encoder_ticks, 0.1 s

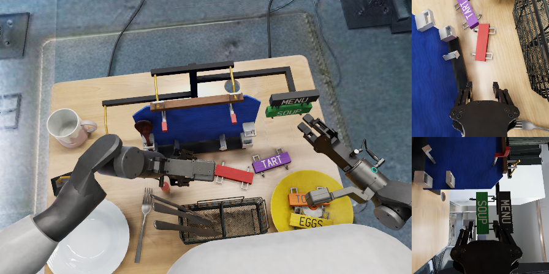R joints 30 78 -92 -106 -31 9 -53, 373 -228 189, 83 56 -1, 1 1 100, 41. L joints -25 44 54 -109 13 24 -57, 333 48 78, 12 -51 -85, -93 25 -28, 45. Camera 96 43 912, 36 -5 -93, -13 -99 0
2387,2940,1002,842,1700,2148,1446,41,1762,2553,2666,809,2199,2317,1403,45

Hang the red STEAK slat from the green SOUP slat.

2387,2940,1002,842,1700,2148,1446,42,1689,2456,2738,847,2257,2398,1330,46
